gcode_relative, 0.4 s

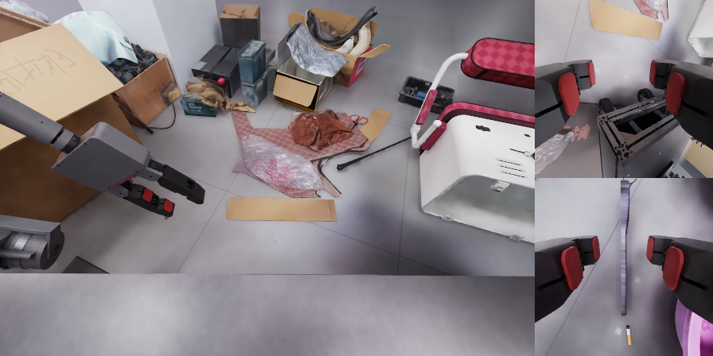R 205 -917 83, 3 -49 -87, -100 -7 0, 95. L 461 242 374, 0 -54 -84, 1 -84 54, 106. Base. Camera 139 0 969, 57 0 -82, 0 -100 0

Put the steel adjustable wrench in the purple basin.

T1 G91 G1 X0.9 Y-23.6 Z-38.5 A-0.3 B0.2 C0.3 S62.2
